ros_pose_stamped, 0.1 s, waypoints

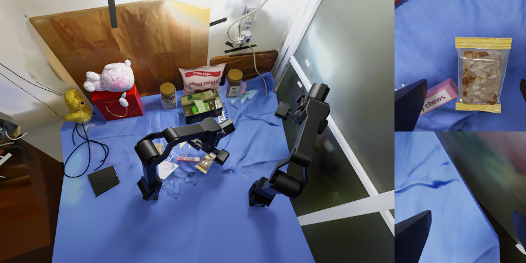R 293 -371 206, 41 -20 -89, -44 -90 0, 69. L 177 -5 60, -1 3 -100, -53 -85 -2, 82. Camera -192 17 963, 47 3 -88, 6 -100 0
right_pose: {position: {x: 0.2926, y: -0.3713, z: 0.2059}, orientation: {x: 0.948, y: -0.218, z: 0.226, w: 0.053}}
right_gripper: {position: 0.0691}
left_pose: {position: {x: 0.1771, y: -0.0050, z: 0.0597}, orientation: {x: -0.961, y: 0.274, z: 0.011, w: 0.015}}
left_gripper: {position: 0.0819}

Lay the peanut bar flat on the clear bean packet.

right_pose: {position: {x: 0.2926, y: -0.3713, z: 0.2062}, orientation: {x: 0.947, y: -0.220, z: 0.227, w: 0.054}}
right_gripper: {position: 0.0686}
left_pose: {position: {x: 0.1715, y: -0.0176, z: 0.0543}, orientation: {x: -0.958, y: 0.286, z: 0.011, w: 0.015}}
left_gripper: {position: 0.0820}
